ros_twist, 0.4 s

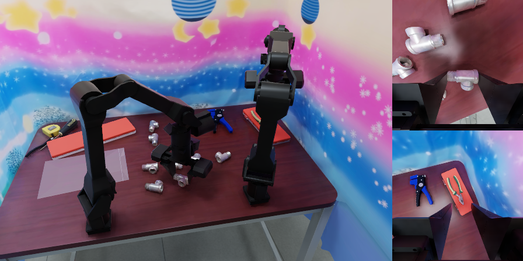R 278 -377 201, 42 -23 -88, -35 -93 7, 37. L 103 -19 27, -1 2 -100, -64 -77 0, 50. Camera -549 80 676, 80 -18 -58, -22 -98 0

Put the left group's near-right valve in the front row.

right_twist: {linear: {x: 0.000, y: 0.000, z: 0.000}, angular: {x: 0.00, y: 0.00, z: 0.00}}
right_gripper: {position: 0.038}
left_twist: {linear: {x: 0.000, y: 0.001, z: -0.019}, angular: {x: 0.00, y: 0.00, z: 0.00}}
left_gripper: {position: 0.009}
